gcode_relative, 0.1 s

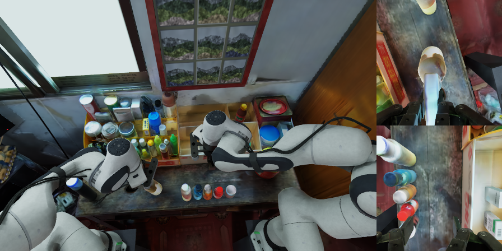R 320 -123 233, 0 -1 -100, 100 0 0, 62. L 251 203 232, 3 1 -100, -95 30 -2, 19. Camera -93 -8 1179, 55 -2 -83, -7 -100 -2

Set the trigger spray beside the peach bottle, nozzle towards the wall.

T1 G91 G1 X0.0 Y0.0 Z0.0 A0.0 B0.0 C0.0 S61.8
T2 G91 G1 X-1.6 Y-7.3 Z0.4 A0.6 B-0.6 C-4.3 S0.0
